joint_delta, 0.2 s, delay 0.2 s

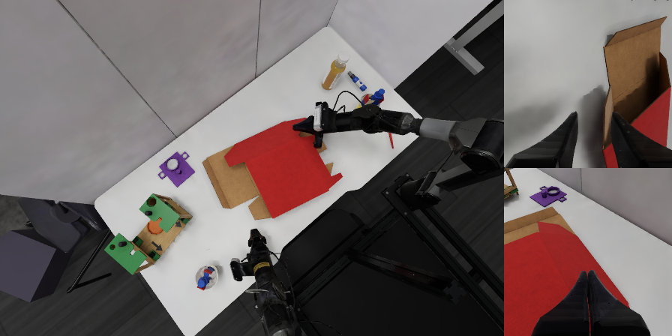R joints 16 100 -55 -84 -25 63, 414 -101 172, 59 62 -53, 73 -69 0, 0. L joints -21 63 -14 -21 6 -63, 224 223 102, 57 -25 -78, 70 -35 62, 31. Camera 280 197 948, 15 -13 -98, -62 -78 1

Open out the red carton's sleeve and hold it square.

L401560512425405428499
